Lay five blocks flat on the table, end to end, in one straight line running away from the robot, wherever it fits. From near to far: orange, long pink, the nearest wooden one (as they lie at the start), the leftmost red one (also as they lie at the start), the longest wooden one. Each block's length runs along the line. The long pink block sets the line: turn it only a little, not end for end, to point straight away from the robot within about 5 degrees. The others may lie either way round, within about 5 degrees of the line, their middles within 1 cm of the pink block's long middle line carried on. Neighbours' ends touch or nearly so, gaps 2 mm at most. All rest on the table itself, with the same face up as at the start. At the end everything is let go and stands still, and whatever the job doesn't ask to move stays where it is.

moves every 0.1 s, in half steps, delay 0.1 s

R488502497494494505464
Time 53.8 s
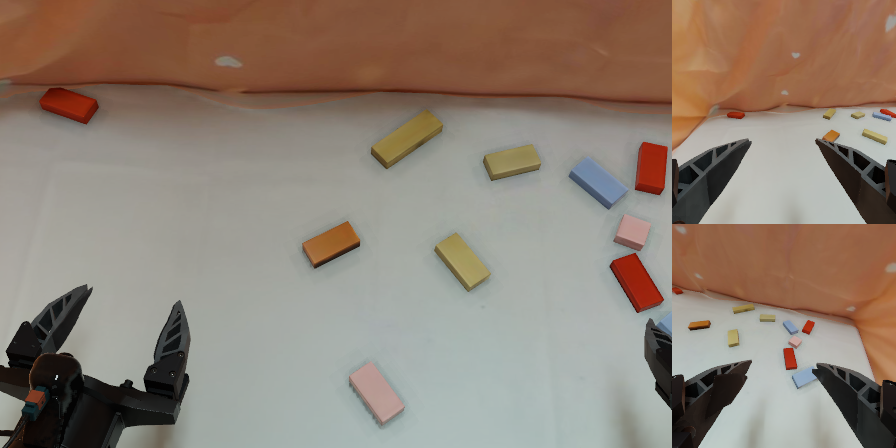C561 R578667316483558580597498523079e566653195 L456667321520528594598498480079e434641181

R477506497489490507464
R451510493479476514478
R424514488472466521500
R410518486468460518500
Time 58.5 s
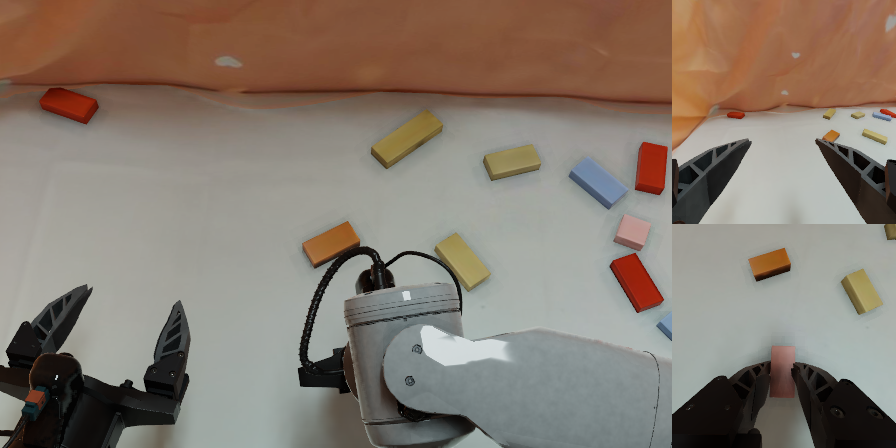C561 R510693313497595530599500511027e588629273 L456667321520528594598498480079e434641181

R498504504500516500490e493472527
R503500508502506498490
hold
hold
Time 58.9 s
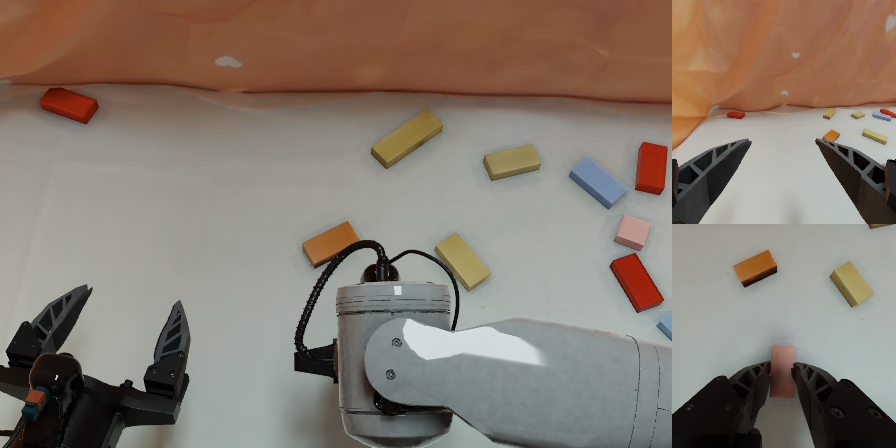C561 R510694314500595531600500501027e586627276 L456667321520528594598498480079e434641181

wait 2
R500508500
R500518500
R500518498
R500514496e502476516
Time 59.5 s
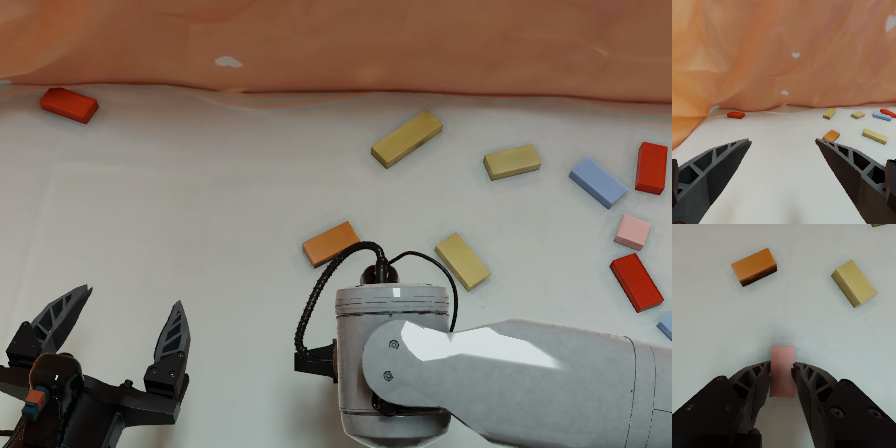C561 R510695314500595531600500501027e586626276 L456667321520528594598498480079e434641181

R498508498e502474516
R503500506
hold
hold
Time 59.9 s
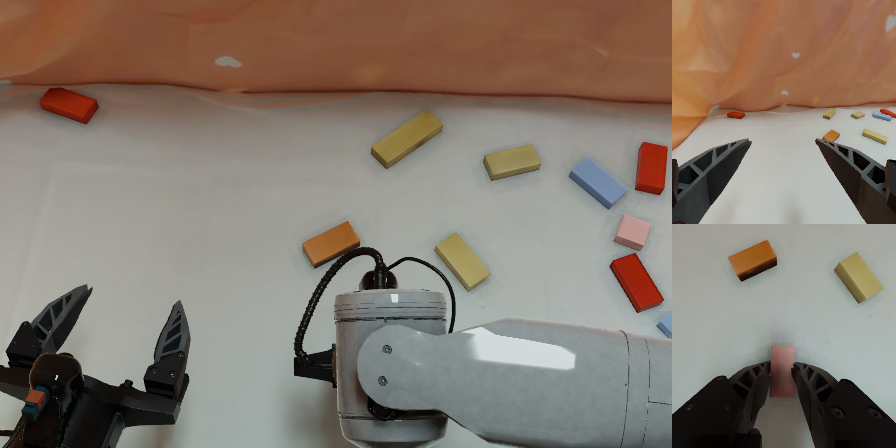C561 R510697313500595530600500501027e586624278 L456667321520528594598498480079e434641181

hold
R500500500500500500518
R500500500500500500518
R500500500500500500515
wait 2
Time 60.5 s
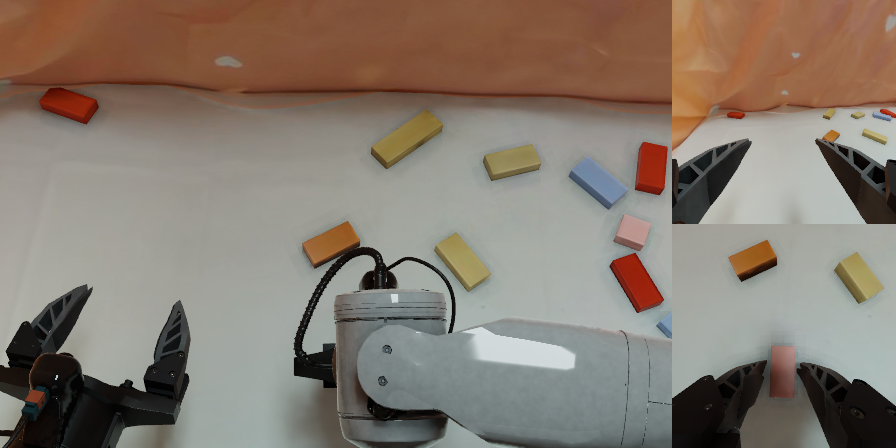C561 R510697313500595530600500501043e586624278 L456667321520528594598498480079e434641181

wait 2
R498484504500504500500
R497470506502506500500
R483454530504526500500
R473448547506544499500e446458552
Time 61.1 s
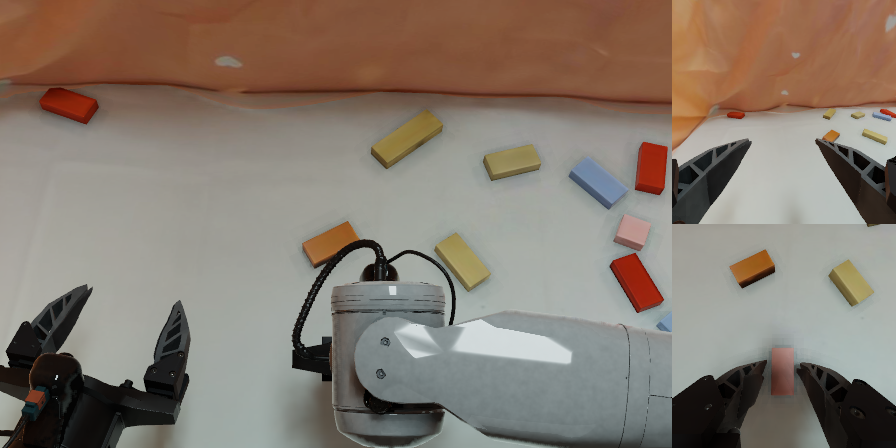C561 R509693315502595531600499495043e584622280 L456667321520528594598498480079e434641181

R463456563508552499500e424424573
R470464574509556493500
R470474576509558493500
R468482574509558493500
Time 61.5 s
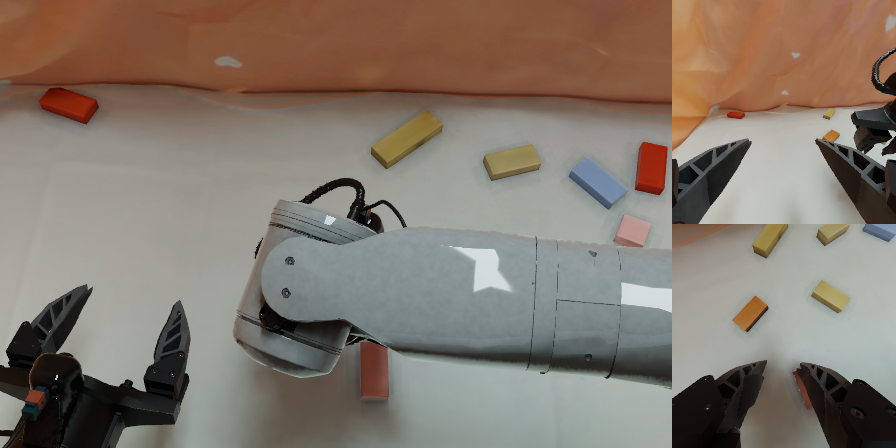C561 R503686326516594530590499457043e569612291 L456667321520528594598498480079e434641181

R472492572507558493500e394452526
R472496572507558493500
R477502567509552495500
R482512552506544497500
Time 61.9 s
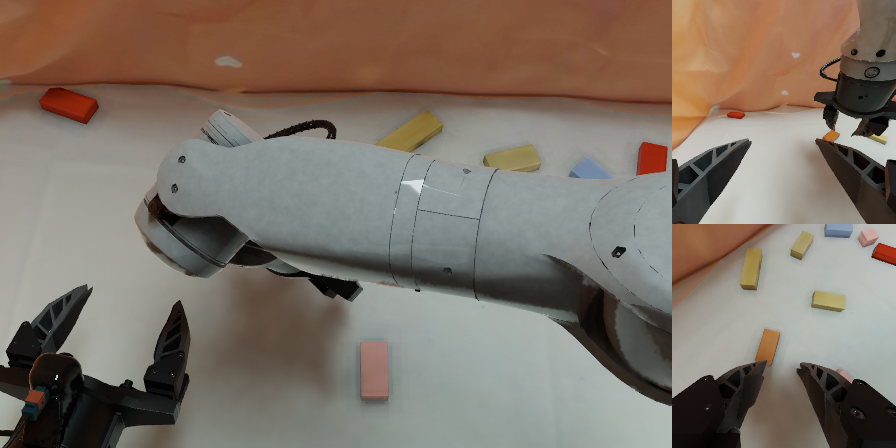C561 R497685340531592525565499424043e549604296 L456667321520528594598498480079e434641181

R493518531502528498500
R500522514500516498500e461502494
R500514504498508500500e482496498
R503502506
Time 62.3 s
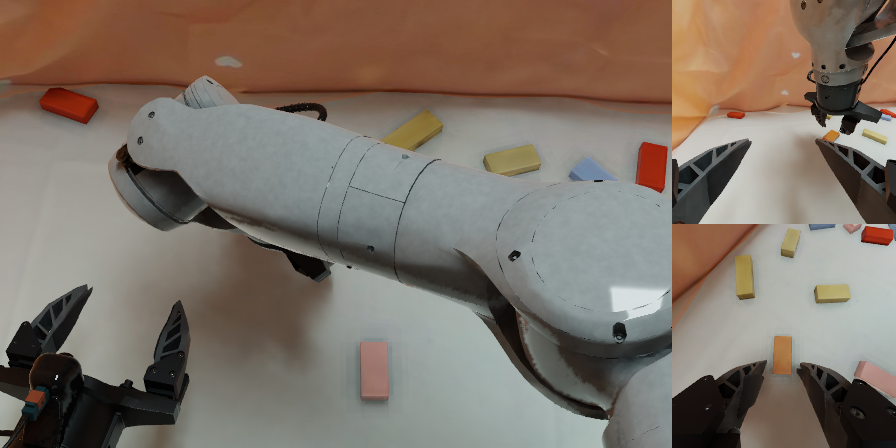C561 R495688346536591521550500413043e538605295 L456667321520528594598498480079e434641181

hold
hold
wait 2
R506514501
R513530505
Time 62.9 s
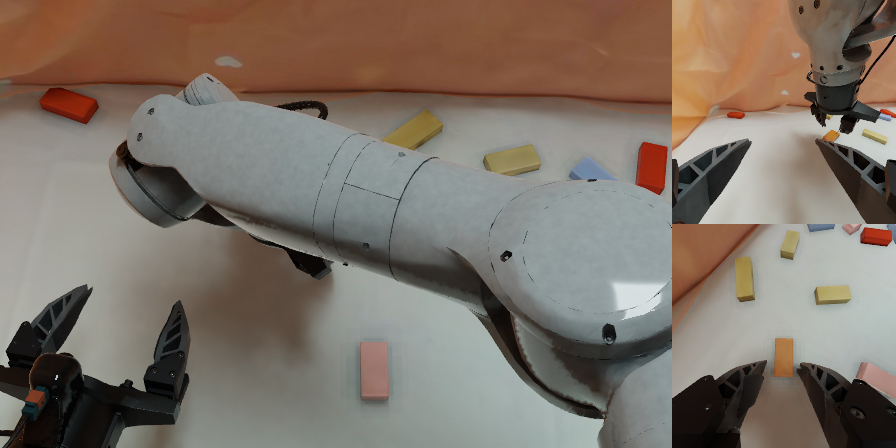C561 R496689347536591521549500413043e537605295 L456667321520528594598498480079e434641181

R519538506
R519536506
R515526504
R512520501
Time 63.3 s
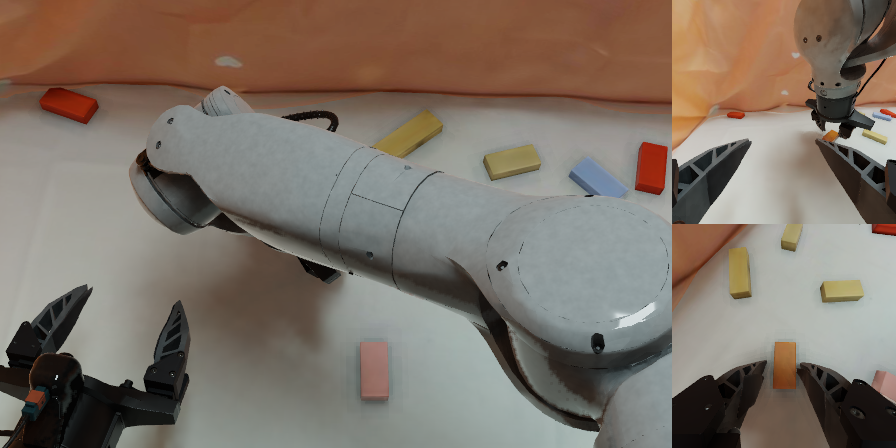C561 R498695348536591521549500413043e537608294 L456667321520528594598498480079e434641181

R506510501
R506506499
R504502500
hold
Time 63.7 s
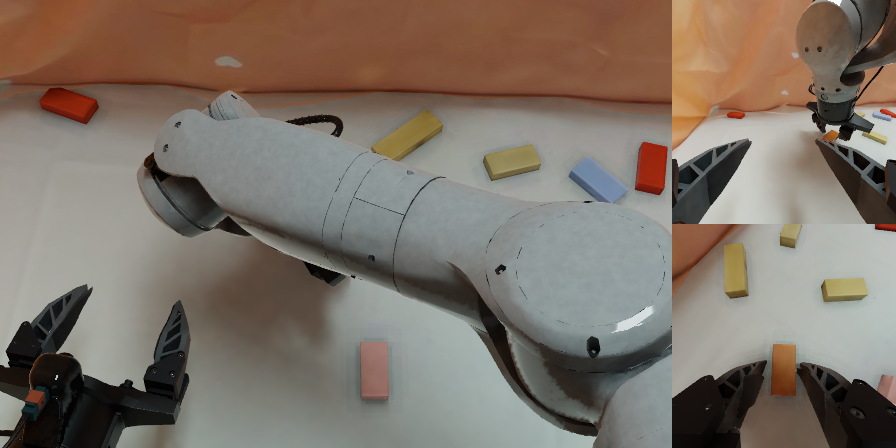C561 R499696348536591520549500413043e537609294 L456667321520528594598498480079e434641181

R504502500
R504502500
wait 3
R500500500500500500460
R500500500500500500460
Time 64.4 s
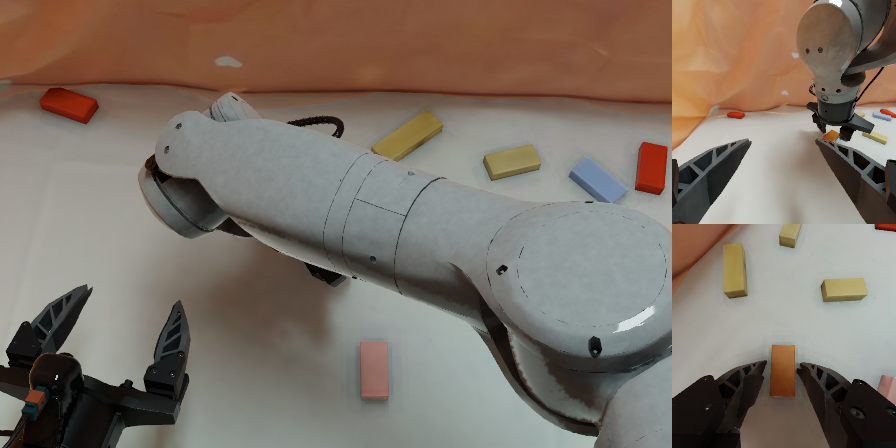C561 R499696348536591520549500413036e537610294 L456667321520528594598498480079e434641181

R500500500500500500471
R500500500500500500473
R500500500500500500473
R500500500500500500473
R499488494500496500490
R499474488500494500490
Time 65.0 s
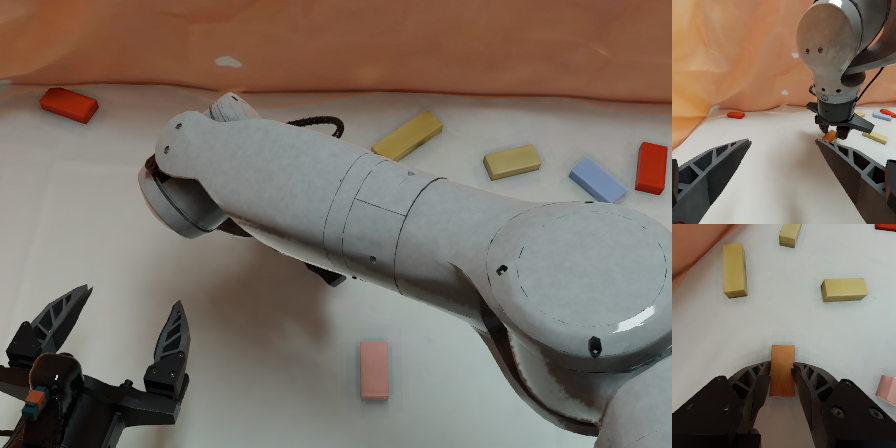C561 R499696348536591520550500413027e538609294 L456667321520528594598498480079e434641181

R499462458502478500490
R496460430502462500490
R498468408500452500490
R499476403500450500490
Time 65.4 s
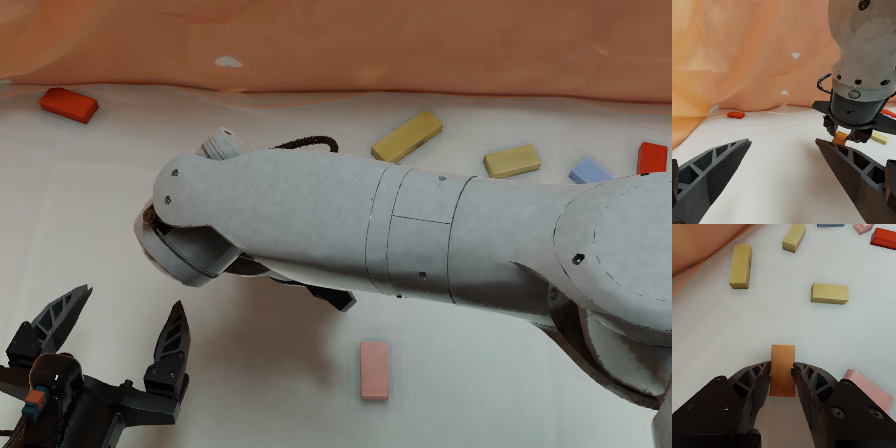C561 R498690337532591527565500424027e548604296 L456667321520528594598498480079e434641181

R503486401500448498490
R505492401500448500490e536454502
R509498400500446500490e530452501
R515498406502446498490
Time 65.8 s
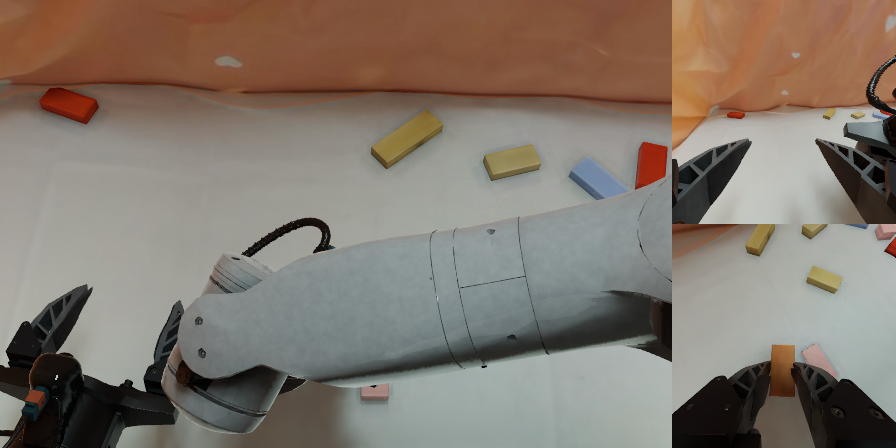C561 R498688317519591537588501452027e558597297 L456667321520528594598498480079e434641181

R520508407500446498490
R526514409498446498490
R543524435498454498490
R552530460500464498490e537476492
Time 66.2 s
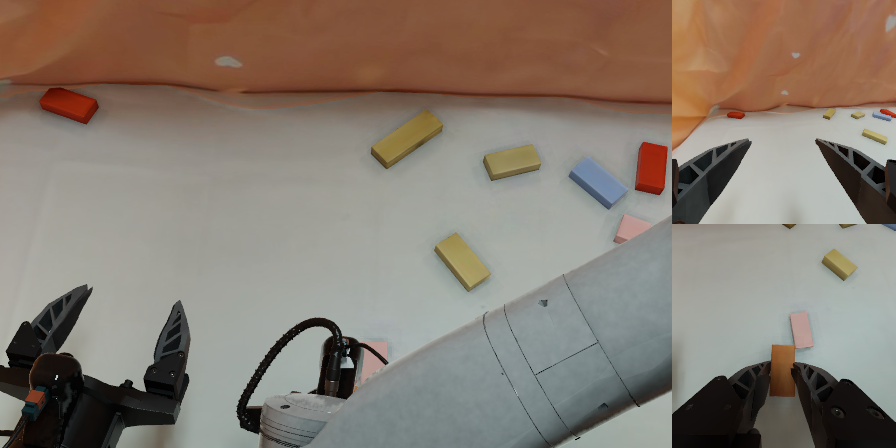C561 R502690299504591542599501489027e564592296 L456667321520528594598498480079e434641181

R547524489500482498490e529480493
R535514504500494498490
R515504510
R506502503
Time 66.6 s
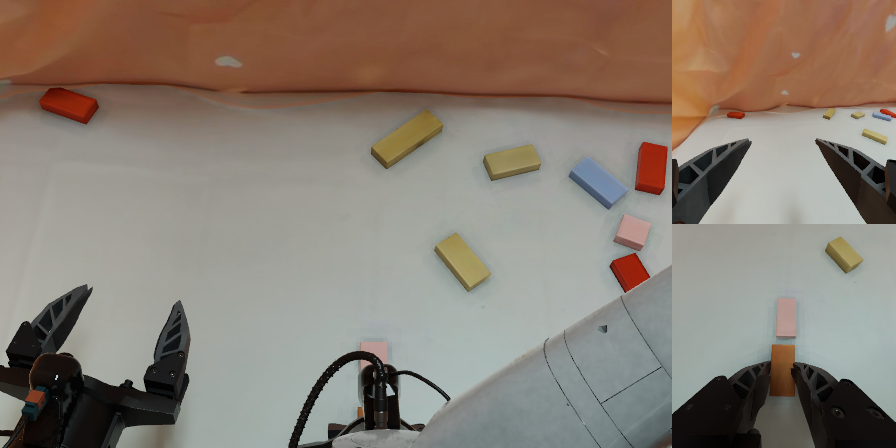C561 R509695296500591542600500501027e569590295 L456667321520528594598498480079e434641181

hold
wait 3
R499504506
R499508512
R502510514
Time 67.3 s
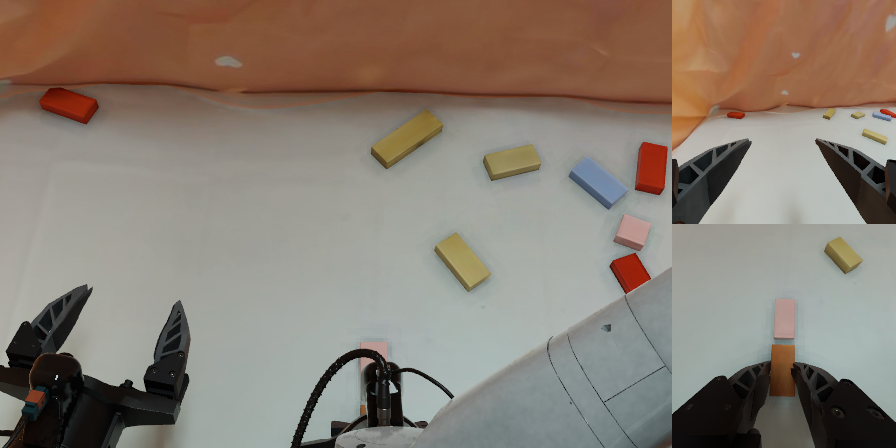C561 R510695297500591542600500501027e570590295 L456667321520528594598498480079e434641181

R501508512
R501506508
R501502506
hold
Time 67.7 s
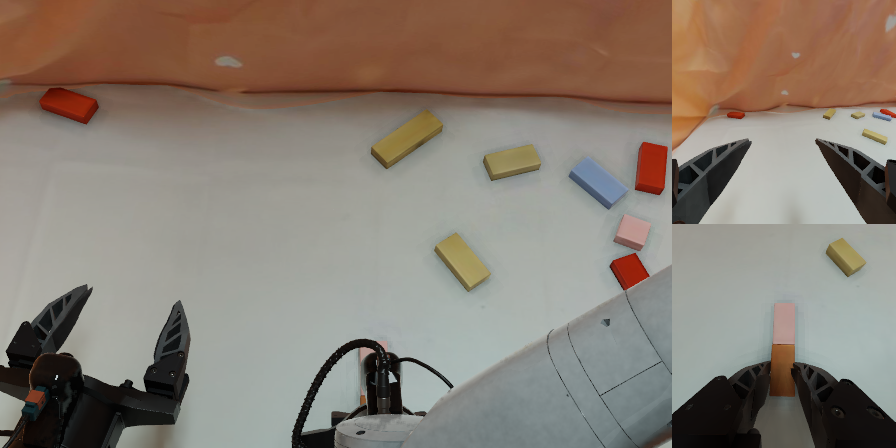C561 R510696300500591542600500501027e570590295 L456667321520528594598498480079e434641181

hold
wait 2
R500500500500500500517
R500500500500500500517
R500500500500500500515
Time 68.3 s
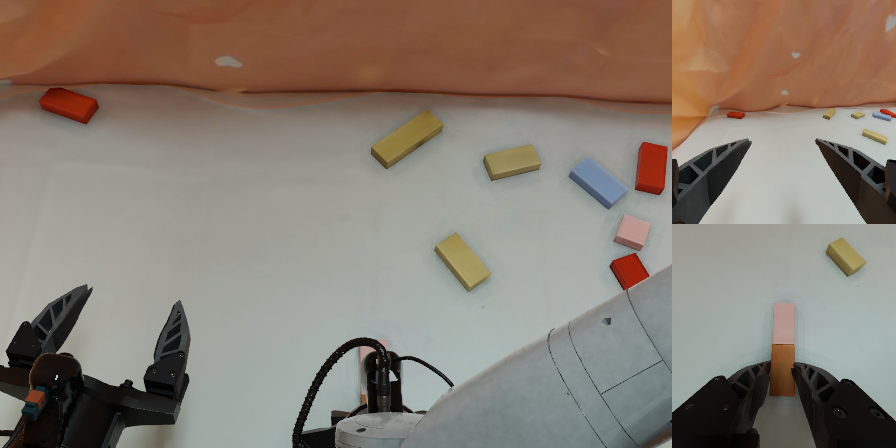C561 R510696300500591542600500501035e570590294 L456667321520528594598498480079e434641181

R500500500
hold
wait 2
R503486506
R505470509500496500500
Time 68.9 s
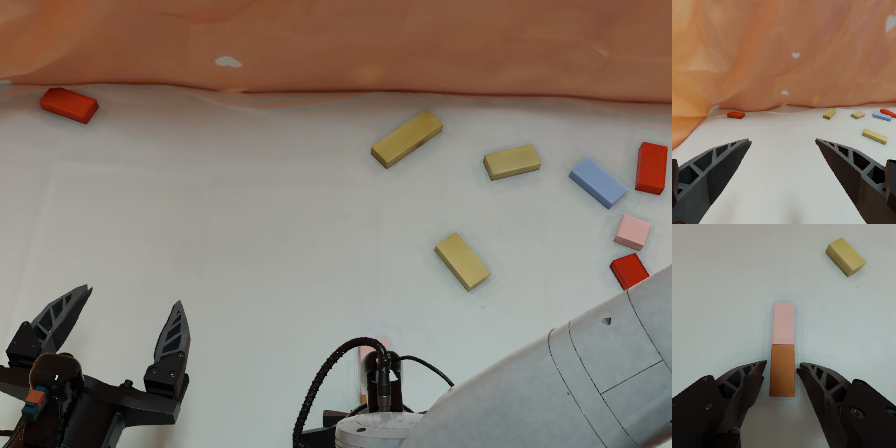C561 R510696300500591542600500501043e572589294 L456667321520528594598498480079e434641181

R525452541500482500500
R546444571500470502500
R572452599504466500500
R579466608504462500500e595456435
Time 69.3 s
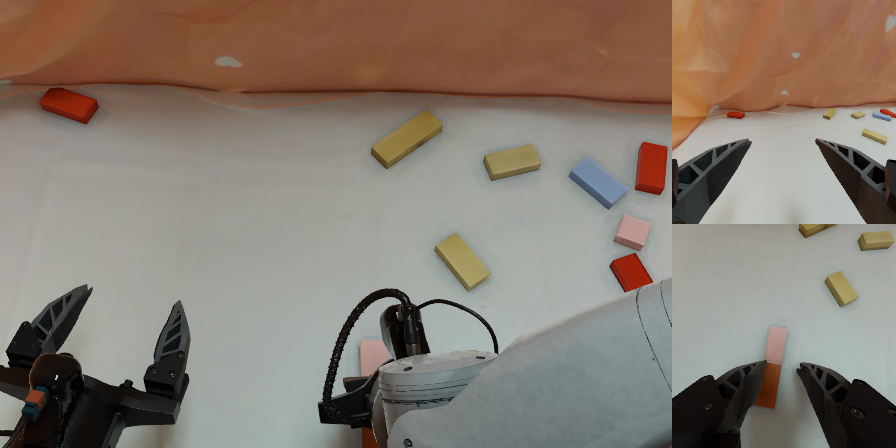C561 R515688309492591540598501519043e582580289 L456667321520528594598498480079e434641181

R581482614504462500500e578480441
R581492614502464500500
R570504599502470498500
R560512588504474498500
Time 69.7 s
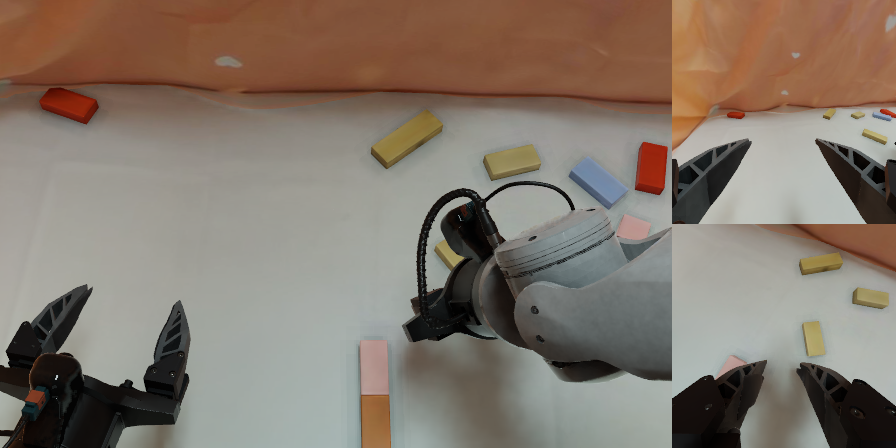C561 R529685330479591536588501547043e595575279 L456667321520528594598498480079e434641181

R535520556502484498500e502518504
R520524532500494498500e499522508
R501514510
R500506502
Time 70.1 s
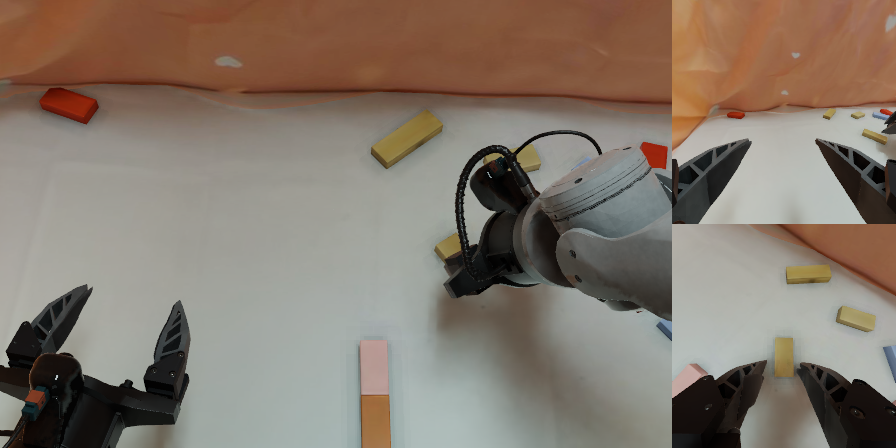C561 R535688340476591535583500556043e596577279 L456667321520528594598498480079e434641181

hold
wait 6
R495514507
R491528513
R491536511
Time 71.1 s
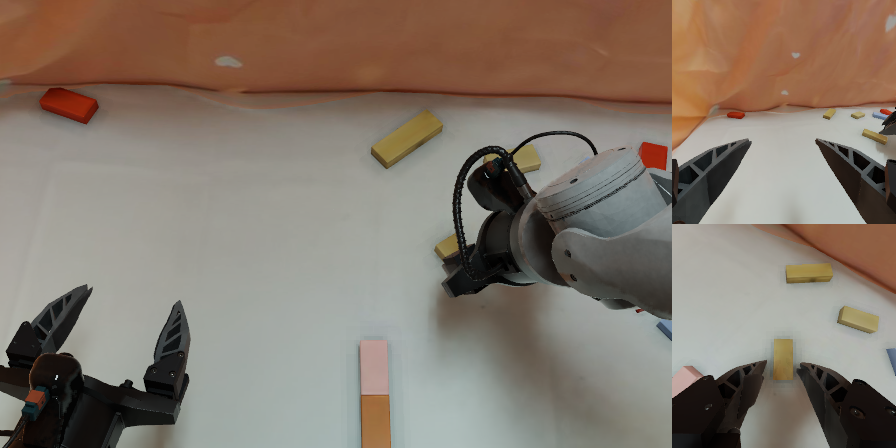C561 R535690341476591535583500556043e595578280 L456667321520528594598498480079e434641181

R491534511
R493526507
R495518507
R498508502
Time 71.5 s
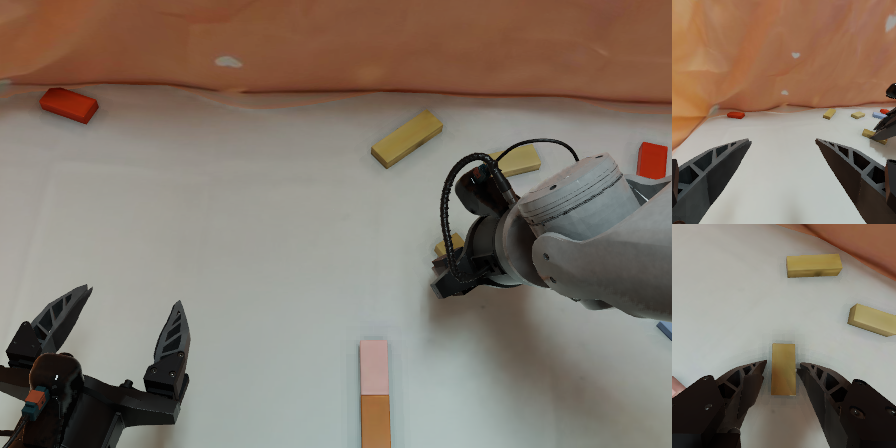C561 R533696343476591535583500556043e592582284 L456667321520528594598498480079e434641181

hold
hold
hold
R500500500500500500460
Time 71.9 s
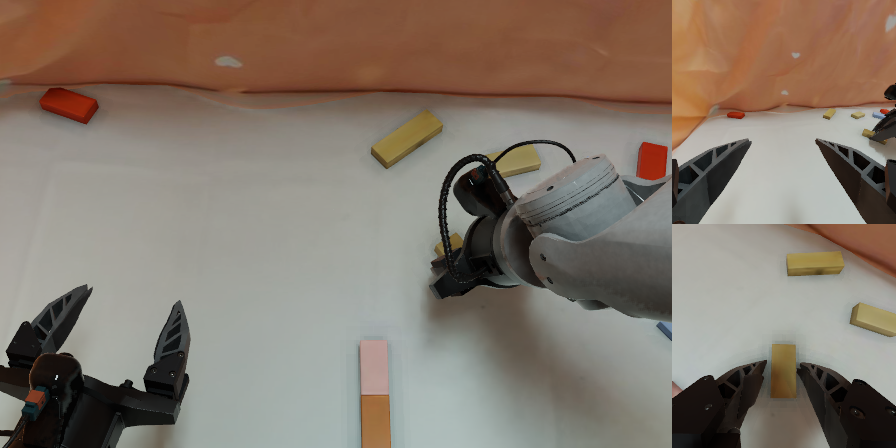C561 R533696343476591535583500556043e591583284 L456667321520528594598498480079e434641181

R500500500500500500460
R500500500500500500471
R500500500500500500474
R500500500500500500474
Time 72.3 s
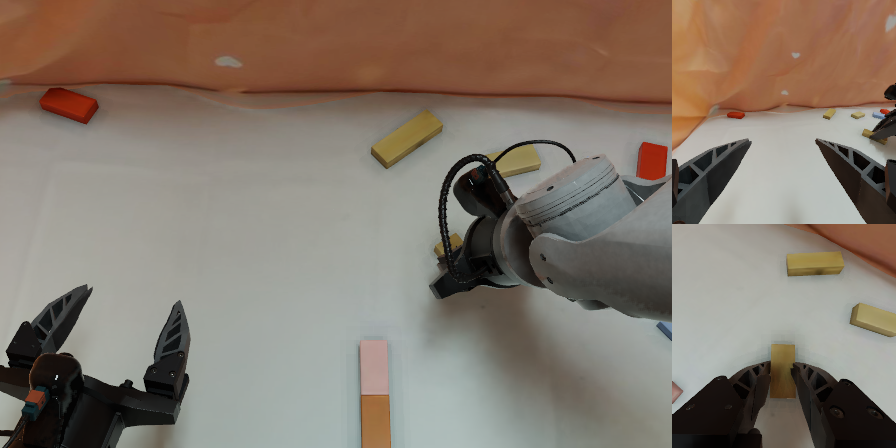C561 R533696343476591535583500556026e591582284 L456667321520528594598498480079e434641181

R500500500500500500474
R496484498500502500490
R494470497500506500490
R466456488500526500490
R441454477500544500490
R411472464500548502490
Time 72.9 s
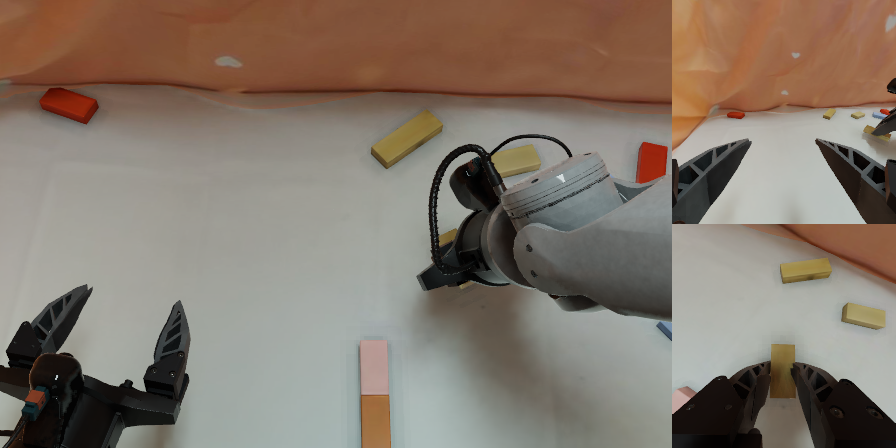C561 R530691342482591538590500543026e590581284 L456667321520528594598498480079e434641181

R406496456500552502490e446546538
R416520453498544500490e442562537
R426534454496536502490
R456534469498522500490
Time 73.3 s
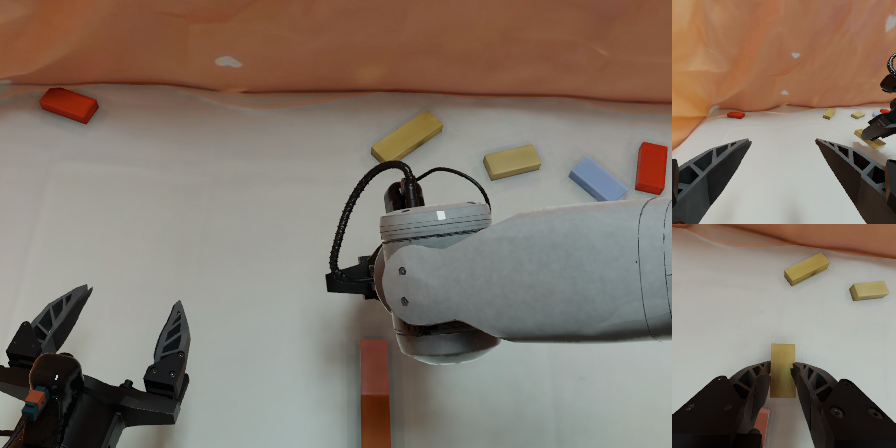C561 R514690335496590543600500509026e581588290 L456667321520528594598498480079e434641181

R477530478498510500490
R495518493
R500508496
hold
